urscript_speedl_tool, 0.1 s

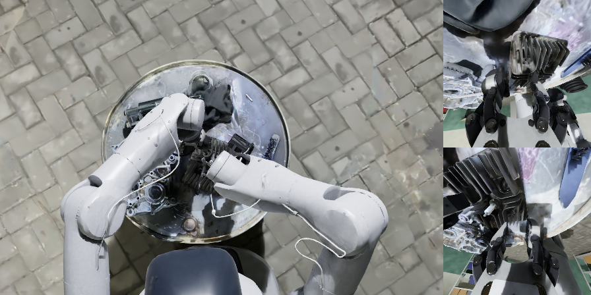R -3 1256 124, -10 99 5, 83 11 -55, 36. L -78 1258 222, 8 98 -17, 99 -10 -14, 50. Camera 1331, 0 98 17, 100 0 0

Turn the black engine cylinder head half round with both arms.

speedl(in_tool([0.000, 0.000, 0.000, 0.00, 0.00, 0.00]), a=5) # right
rq_move(180) # right
speedl(in_tool([0.000, 0.000, 0.000, 0.00, 0.00, 0.00]), a=5) # left
rq_move(149) # left
